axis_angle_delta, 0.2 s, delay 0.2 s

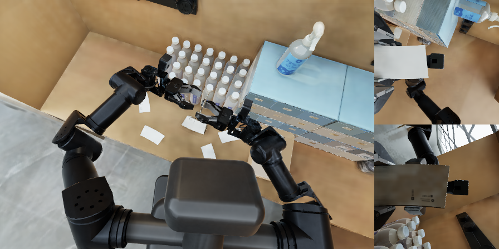R 381 4 260, 36 93 3, 87 -32 -36, 60. L 402 24 295, -37 -93 -2, -87 34 37, 72. Camera 111 37 962, 28 2 -96, 8 -100 0

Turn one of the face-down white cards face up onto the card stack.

right position: -0.4 -1.2 2.1; rotation: -0.85 -0.45 -0.29 0.3; gripper: 5.4
left position: 1.4 3.1 2.6; rotation: 0.33 -0.57 0.75 0.6; gripper: 7.3
